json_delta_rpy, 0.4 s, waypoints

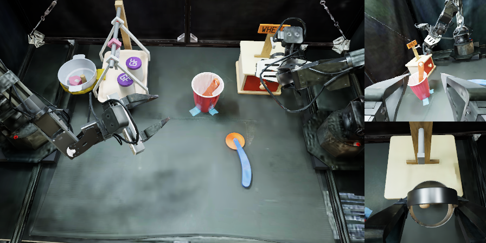R 174 -267 159, 76 -3 -65, -3 -100 1, 55. L -33 61 228, 52 -85 -3, -81 -48 -33, 54. Camera -427 -3 812, 52 1 -85, 3 -100 0

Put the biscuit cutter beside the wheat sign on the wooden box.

{"right": {"position": {"x": 1.5, "y": 8.7, "z": 7.4}, "rotation": {"roll": 1.5, "pitch": -0.5, "yaw": 0.5}, "grip": 0.67}, "left": {"position": {"x": 0.1, "y": -0.1, "z": -0.2}}}
